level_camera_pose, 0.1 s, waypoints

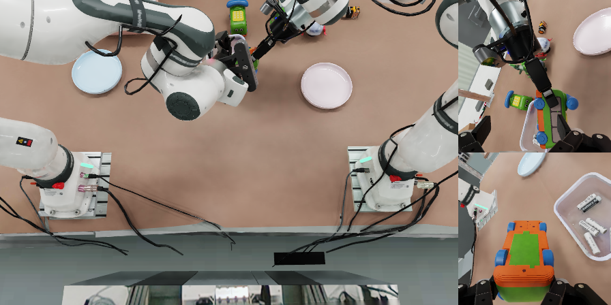R 58 871 572, -69 63 -35, 23 66 72, 61. L 13 764 523, 33 57 75, 30 69 -66, 89. Camera 1030, -1 96 28, 100 1 0
R515718393431563465523566572061 L503691381533557575530569434089

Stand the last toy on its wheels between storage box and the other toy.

R517706400430552452531584545021 L508681386528535589541580456089
